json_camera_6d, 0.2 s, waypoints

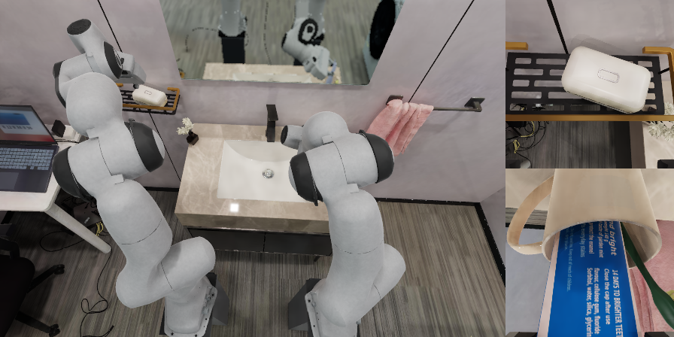R 367 -80 1168, 90 16 42, -9 -86 51, 58. L -481 -311 1070, 2 31 95, 100 5 -3, 78. Camera 1136, -1 -52 -85
{"right": {"position": [0.367, -0.080, 1.168], "rotation": [-0.437, 0.491, 0.754, -0.086, -0.857, 0.508], "gripper": 0.058}, "left": {"position": [-0.481, -0.311, 1.070], "rotation": [0.055, -0.951, 0.305, 0.998, 0.047, -0.032], "gripper": 0.078}}

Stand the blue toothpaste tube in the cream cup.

{"right": {"position": [0.366, -0.080, 1.166], "rotation": [-0.441, 0.488, 0.754, -0.082, -0.858, 0.507], "gripper": 0.052}, "left": {"position": [-0.481, -0.310, 1.070], "rotation": [0.055, -0.951, 0.305, 0.998, 0.047, -0.032], "gripper": 0.078}}
